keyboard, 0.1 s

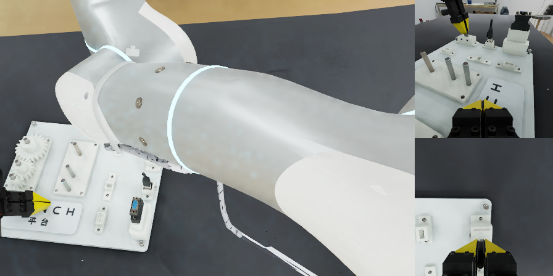R -108 707 431, 11 98 -16, 99 -13 -10, 6. L -309 735 311, 72 66 22, 29 1 -96, 0. Camera 762, 0 85 53, 100 0 0

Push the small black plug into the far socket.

R> f1 i1 x6 L> f1
